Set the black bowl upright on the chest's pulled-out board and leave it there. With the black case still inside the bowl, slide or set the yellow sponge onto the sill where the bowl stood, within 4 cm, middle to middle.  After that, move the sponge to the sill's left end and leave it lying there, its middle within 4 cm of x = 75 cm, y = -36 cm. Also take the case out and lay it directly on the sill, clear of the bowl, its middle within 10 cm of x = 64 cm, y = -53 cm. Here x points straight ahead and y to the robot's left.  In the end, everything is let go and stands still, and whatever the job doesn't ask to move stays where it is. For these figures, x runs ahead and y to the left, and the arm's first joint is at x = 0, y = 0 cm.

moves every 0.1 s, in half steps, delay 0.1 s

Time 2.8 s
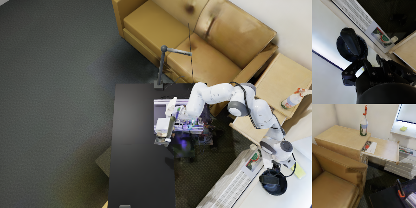C568 R715897284521595478509521597040e626776365

R522494486499496494500
R519494490501496494500
R517494492
R515494492
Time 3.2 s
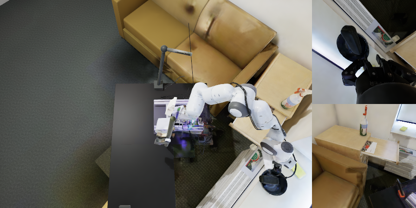C568 R716897284522595478509520597040e627777364

R515494492
R515494494
R513496493
R511496493
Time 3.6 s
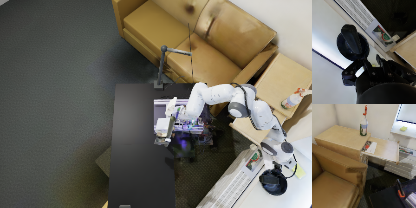C568 R717896284523595478508520598040e627777364

R511498495
R511498495
R509498495
R509498495
R509498495
R509498495
R511498495
R509498495
R507498495
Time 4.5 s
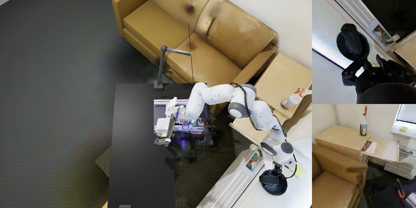C568 R717896283524595479508520598040e627777364

R504498496
R504498496
R504498498
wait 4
R499520492
R495540487
R494556483498498500500
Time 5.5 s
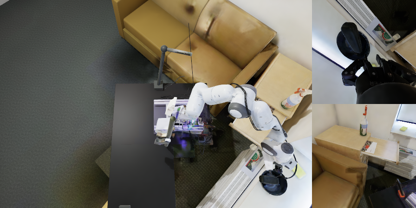C568 R718897283524595479508520598040e627778363

R496564481
R502558482
R510552485
R513544487
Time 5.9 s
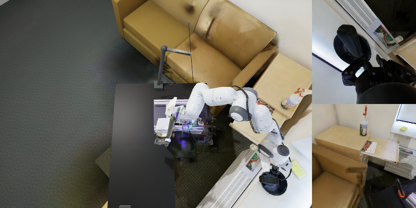C568 R717906281524595478507521598040e630782360

R517538488
R517538488
R517536488
R513526491
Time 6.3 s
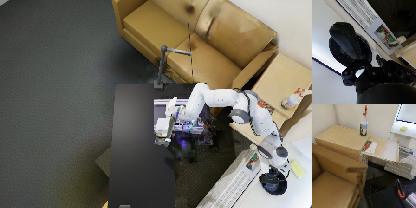C568 R718912279524595478507521598040e632786358

R509514493
R506504497
R504498498
R504496500
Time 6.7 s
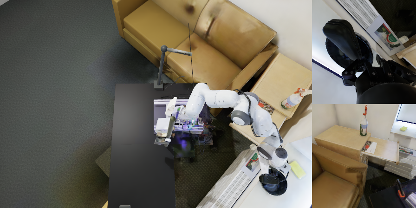C568 R719915278524594478507521598040e634789357

hold
hold
hold
hold
R498500500500498500460
